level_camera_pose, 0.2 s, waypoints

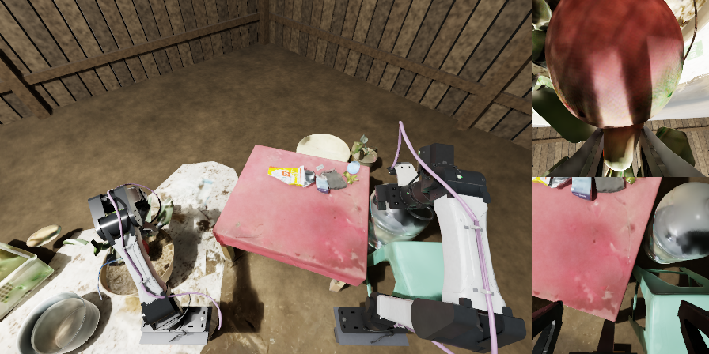R 370 562 369, 1 90 44, 100 -1 1, 90. L -575 881 372, -47 73 -50, 67 -7 -74, 24. Camera 1220, -1 77 63, 100 1 0
R592640342501590544600499501090 L356720343453573450567493426024

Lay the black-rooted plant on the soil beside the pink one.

L355724342448568448565493425000
